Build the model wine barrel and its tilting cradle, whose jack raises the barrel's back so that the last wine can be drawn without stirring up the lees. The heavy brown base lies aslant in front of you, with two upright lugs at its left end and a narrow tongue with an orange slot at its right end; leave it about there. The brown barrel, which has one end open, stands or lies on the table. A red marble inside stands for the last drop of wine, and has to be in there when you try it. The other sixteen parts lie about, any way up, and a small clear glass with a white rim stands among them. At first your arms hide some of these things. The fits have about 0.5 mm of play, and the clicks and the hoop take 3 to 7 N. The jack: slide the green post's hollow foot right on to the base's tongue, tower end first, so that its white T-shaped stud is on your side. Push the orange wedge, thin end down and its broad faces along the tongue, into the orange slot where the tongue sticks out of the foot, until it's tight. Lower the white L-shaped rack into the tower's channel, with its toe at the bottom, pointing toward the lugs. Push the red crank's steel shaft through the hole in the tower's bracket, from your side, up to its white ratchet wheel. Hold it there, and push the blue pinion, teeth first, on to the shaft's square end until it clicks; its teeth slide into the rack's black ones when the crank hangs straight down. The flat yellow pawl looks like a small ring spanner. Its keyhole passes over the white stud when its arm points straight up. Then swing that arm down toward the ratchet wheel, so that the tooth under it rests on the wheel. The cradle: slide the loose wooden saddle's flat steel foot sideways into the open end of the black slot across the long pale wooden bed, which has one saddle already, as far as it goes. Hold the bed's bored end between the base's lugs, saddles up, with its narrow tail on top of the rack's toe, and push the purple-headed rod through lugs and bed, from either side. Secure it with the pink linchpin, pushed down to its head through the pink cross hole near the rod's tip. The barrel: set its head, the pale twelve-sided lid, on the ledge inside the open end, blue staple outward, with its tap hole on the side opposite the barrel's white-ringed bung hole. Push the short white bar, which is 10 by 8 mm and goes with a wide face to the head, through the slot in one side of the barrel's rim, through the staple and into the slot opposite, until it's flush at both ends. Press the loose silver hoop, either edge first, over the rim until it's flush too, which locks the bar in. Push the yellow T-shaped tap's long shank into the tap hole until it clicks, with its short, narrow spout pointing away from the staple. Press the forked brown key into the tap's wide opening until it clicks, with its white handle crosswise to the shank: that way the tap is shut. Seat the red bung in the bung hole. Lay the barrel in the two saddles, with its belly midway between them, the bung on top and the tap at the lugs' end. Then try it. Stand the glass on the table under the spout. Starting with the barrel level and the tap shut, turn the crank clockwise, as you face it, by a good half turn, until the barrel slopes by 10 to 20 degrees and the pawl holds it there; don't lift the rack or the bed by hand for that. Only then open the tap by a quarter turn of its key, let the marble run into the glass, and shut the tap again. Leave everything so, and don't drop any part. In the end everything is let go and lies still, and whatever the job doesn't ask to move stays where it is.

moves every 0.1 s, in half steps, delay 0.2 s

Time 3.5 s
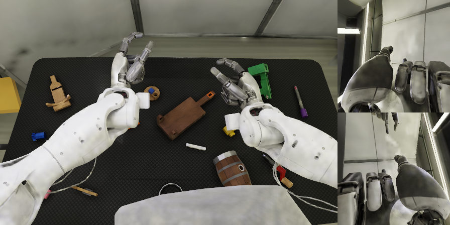C565 R537639348415488551461449423052e617614247 L486628363575473560451539578051e421616253

R502486500
R502488502
R500488502 Le503516492
R500490500 Le505518490
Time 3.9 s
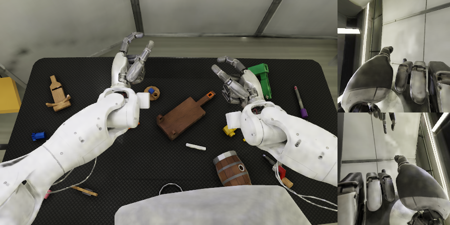C565 R537636348415488551461449423052e618612247 L486628363575473560451539578051e421617253

R500492500
R500492500
R500490500
R502492502
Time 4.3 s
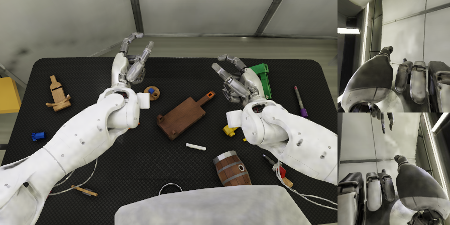C565 R537634348415488551461449423052e618612247 L486629363575473560451539578051e421618252

R502492502
R500492500
R500492500 Le505514492
R500492500 Le505514492
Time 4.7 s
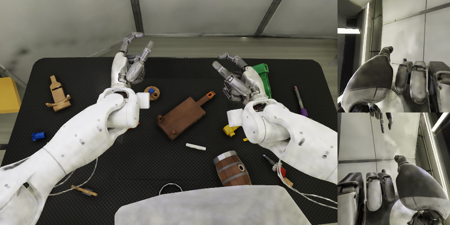C565 R537633348415488551461449423052e619611247 L486628363575473560451539578051e422619252

R500490502
R500492502
R502494500
hold
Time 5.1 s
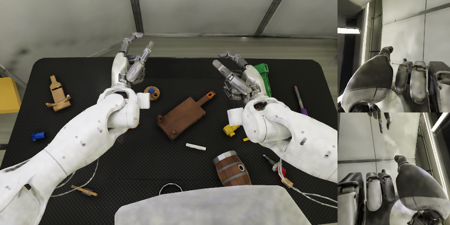C565 R537631348415488551461449423052e619610247 L486629363575473560451539578051e422620251

hold
hold
hold
L486500503500500504500e492492499
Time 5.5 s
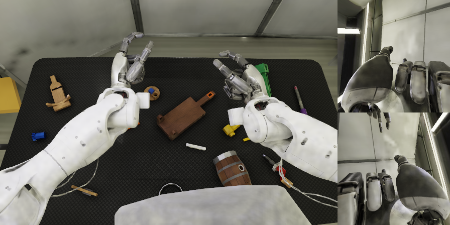C565 R537630348415488551461449423052e619610247 L486628363575473560451539578051e422620251

L445502511498504518500e468472493
L386502518495506534500e439446481
L326502515490504545500e419424465
L277502501483502551500e412410448
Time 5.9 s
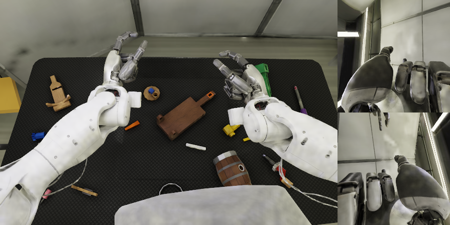C565 R537630348415488551461449423052e619610247 L478629364579481559450535579051e417616249

L243502477475494552500e416408430
L233502450470488548500e427416417
L253502432471484538500e445432417
L302500428476484526500e462452428
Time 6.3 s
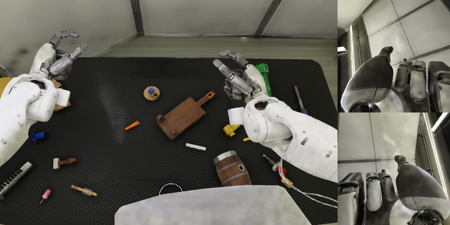C565 R537630348415488551461449423052e619610247 L431630362579520558439527574051e400599238

L380500447483488515500e480474452
L454498478493494505500e492490481
L492498497
hold
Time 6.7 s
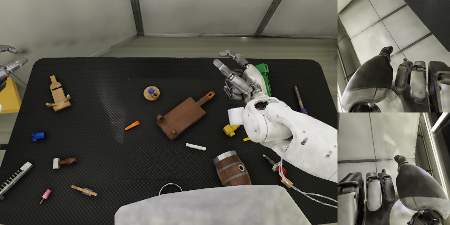C565 R537630348415488551461449423052e619610247 L397631350568541560428526564051e393590225

hold
hold
R517502508502502496500e504498496
R568504522505502488500e520488484
R633508538506504476500e537476467
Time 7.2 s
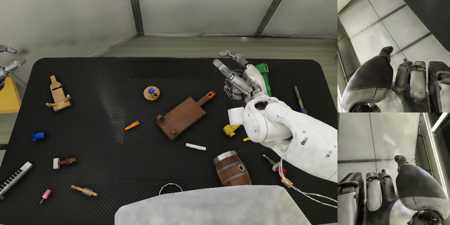C565 R538630348415489551461449423052e620609246 L396631350568542560428526564051e393589225

R695512541505508464500e546466452
R739516527502510458500e551460440
R765518503496512453500e550460432
R767518477488514455500e544462430
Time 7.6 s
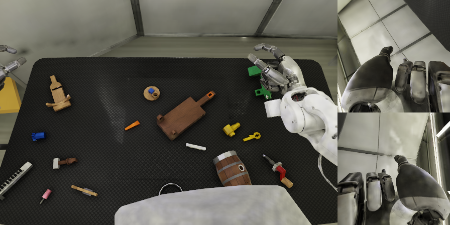C565 R570632355416504554449461423052e627604239 L396631350568541560428526564051e393589225

R743516457483516460500e534468435
R693512449483514470500e525476446
R620508460487508483500e513486467
R546502484495502493500e505494488
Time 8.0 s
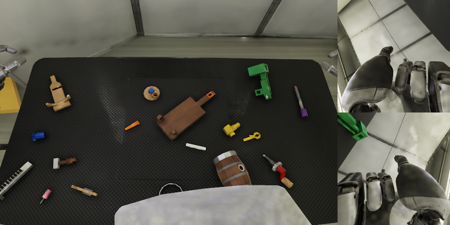C565 R617636351426531559433473431052e635598227 L396631350568541560428526564051e393589225

R506500499
hold
hold
hold
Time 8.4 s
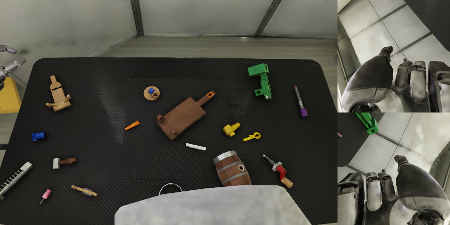C565 R632637347431540560429474435052e637596223 L396631350568541560428526564051e393589225

R498502498500500500517
R500500498500500500517
R502500500500500500508
hold
hold
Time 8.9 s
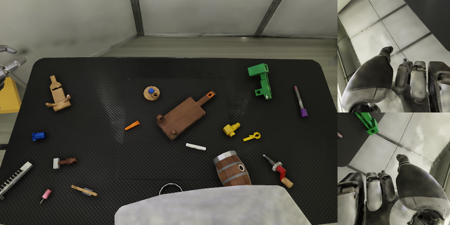C565 R632637346431540560429474435064e637596222 L396631350568541560427526564051e393589225

hold
R493512505498502504500e497504508
R474544522491502511500e487516531
R448586540480504518500e473532558
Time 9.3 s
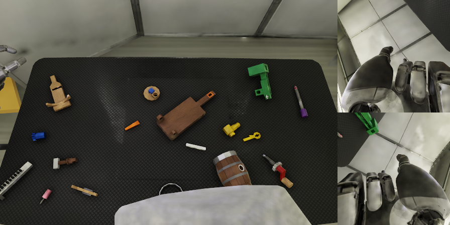C565 R632637347430540560429474435064e637596223 L396631350568541560427526564051e393589225

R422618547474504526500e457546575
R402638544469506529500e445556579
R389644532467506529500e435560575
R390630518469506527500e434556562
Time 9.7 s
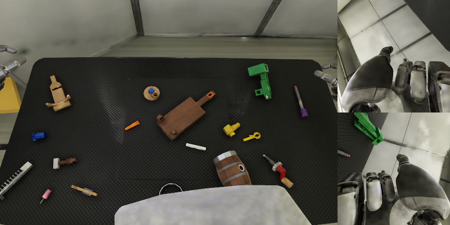C565 R623653354427538558431457441064e631602233 L396631350568541560427526564051e393589225

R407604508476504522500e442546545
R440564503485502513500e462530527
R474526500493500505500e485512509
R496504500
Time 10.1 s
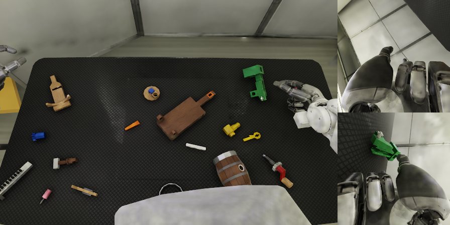C565 R600681358422535553440432457064e618613246 L396631350568541560427526564051e393589225

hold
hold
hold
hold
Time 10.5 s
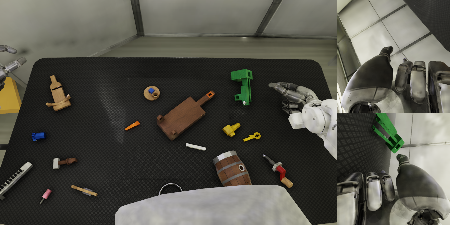C565 R599683358422534552441431458064e617615247 L396631350568541560427526564051e393589225

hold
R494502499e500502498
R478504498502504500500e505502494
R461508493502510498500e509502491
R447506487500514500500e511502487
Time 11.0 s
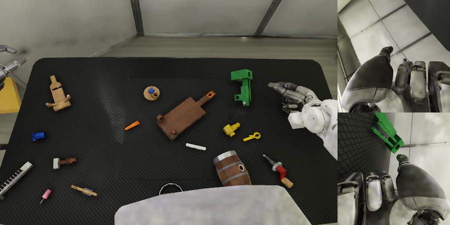C565 R597683358422534553441431458064e617615247 L396631350568541560427526564051e393589225

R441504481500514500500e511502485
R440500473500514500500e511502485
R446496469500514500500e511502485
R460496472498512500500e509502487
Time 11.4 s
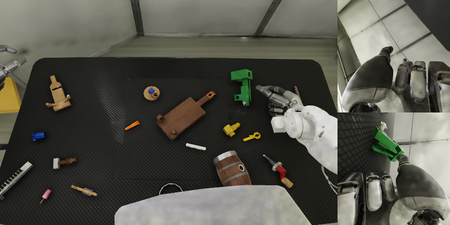C565 R586683355428534560437431464064e619615245 L396631350568541560427526564051e393589225

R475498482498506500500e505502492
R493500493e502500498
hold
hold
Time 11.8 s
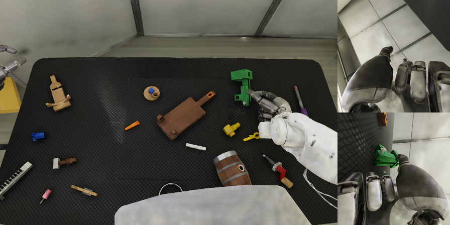C565 R578683351432534565435431468064e620616242 L396631350568541560427526564051e393589225

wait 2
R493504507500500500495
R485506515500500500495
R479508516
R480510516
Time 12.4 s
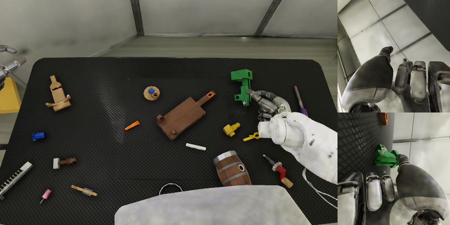C565 R578683352432535565435431469063e619616243 L396631350568541560427526564051e393589225

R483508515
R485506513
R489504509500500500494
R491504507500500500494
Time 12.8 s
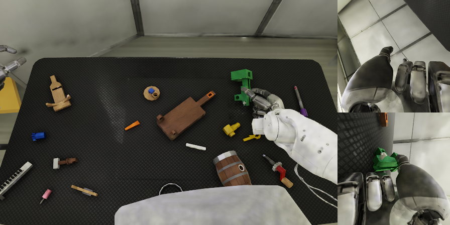C565 R574685355432534565435431468062e616618246 L396631350568541560427526564051e393589225

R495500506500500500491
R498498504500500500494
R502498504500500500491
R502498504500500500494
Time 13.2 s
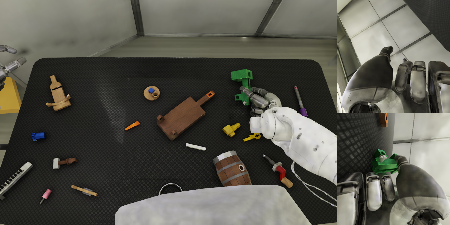C565 R573685356432534565435431468049e614618248 L396631350568541560427526564051e393589225

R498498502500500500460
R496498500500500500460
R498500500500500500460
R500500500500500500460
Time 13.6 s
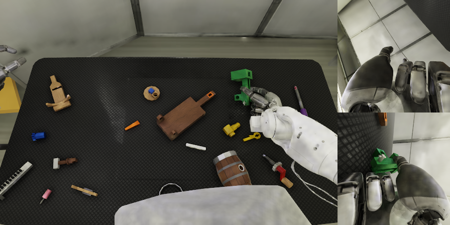C565 R573685357432534565435431469043e614618248 L396631350568541560427526564051e393589225

R500490500
R500480500
R502438500
R500402500
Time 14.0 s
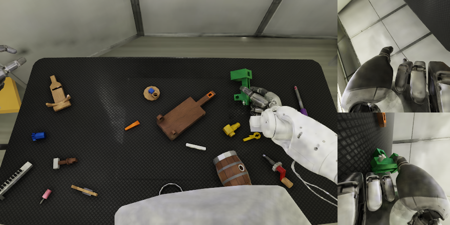C565 R573684357432534565435431469043e614618248 L396631350568541560427526564051e393589225

R504434502
R504482502
hold
hold
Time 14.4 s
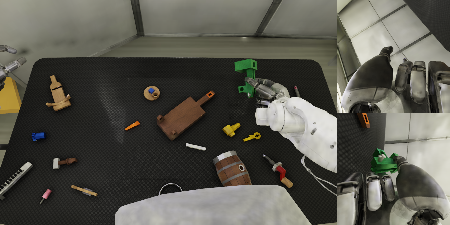C565 R573670357432534565435431468043e619611246 L396631350568541560427526564051e393589225

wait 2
R498500500e500500500
R492500501500500504490e498502502
R484498501497500512490e496504504
R474496502496500518490e494506503
R468496503496500522490e492508505
R460492502496500528490e489508507
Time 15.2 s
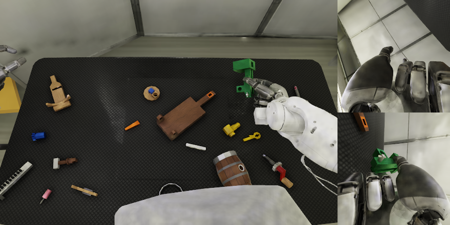C565 R571670357430531565439427470043e619612247 L396631350568541560427526564051e393589225

R455488504495500532490e489510507
R451484506495502536490e485512507
R447480507495502540490e485512509
R445474509496504544490e483514509
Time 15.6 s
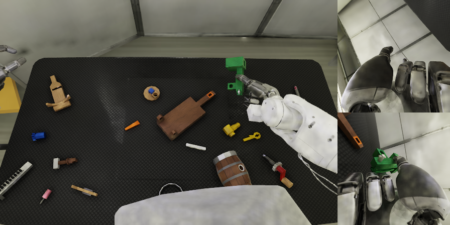C565 R562668358425518564456414473043e616614248 L396631350568541560427526564051e393589225

R447468511496506548490e481516508
R449464512495506552490e481516508
R453458514495508556490e479516508
R460456519495510558490e477518508
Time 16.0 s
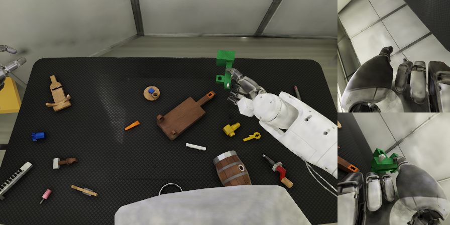C565 R551662360426494567487403477043e613617250 L396631350568541560427526564051e393589225

R468454521495512558490e475518508
R476454522495516560490e475518508
R486456523495518562490e475518506
R496460526495520562490e473520506
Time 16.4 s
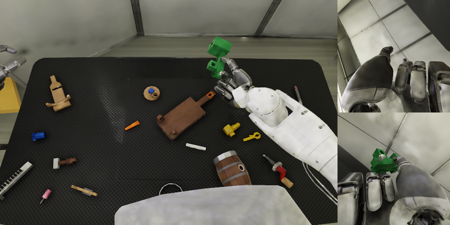C565 R543652364441467573528406480043e608621251 L396631350568541560427526564051e393589225

R506466527493524562490e473520506
R516474525491526561490e474518504
R524484524489526559490e474518504
R530496523487528557490e474518502
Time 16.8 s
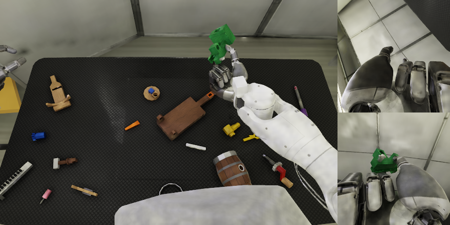C565 R543644370474451583564427477043e602624253 L396631350568541560427526564051e393589225

R534506519487530557490e474518502
R535518515485530555490e474516502
R535528511483530551490e476516500
R534536505482530549490e476516500
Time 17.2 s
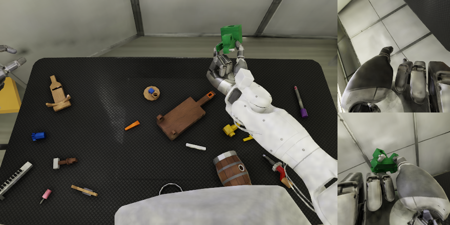C565 R550643374509454588583454468043e598628253 L396631350568541560427526564051e393589225

R532544501480528546490e478514498
R528548496480526542490e480512498
R523550492481524538490e480512498
R517552489481522534490e480512498
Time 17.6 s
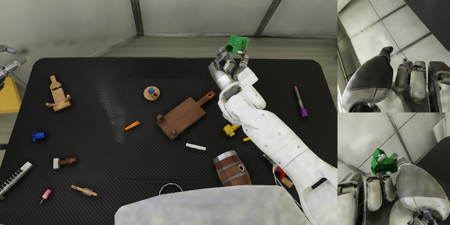C565 R558652376545480587586483451043e592631253 L396631350568541560427526564051e393589225

R513550487483522531490e482510498
R507544487484518527490e484508499
R503538488486514523490e488506499
R503532488488512517490e490504499
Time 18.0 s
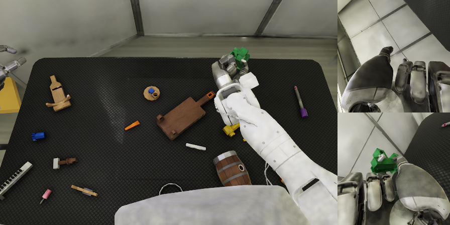C565 R562661374560502580580495440043e589633253 L396631350568541560427526564051e393589225

R503524490491508511490e494504499
R500514496495504508490e496502500
R500506498e498500500
hold
